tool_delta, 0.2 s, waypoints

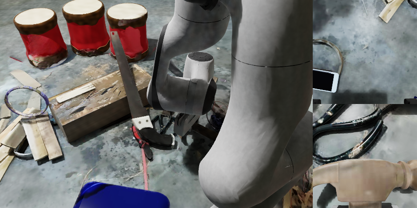R 115 682 606, 0 100 0, 59 0 81, 27. L -502 430 206, 2 100 -5, 85 1 52, 78. Camera 729, -1 69 72, 100 2 0

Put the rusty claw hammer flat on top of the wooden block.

R498498464500500500473
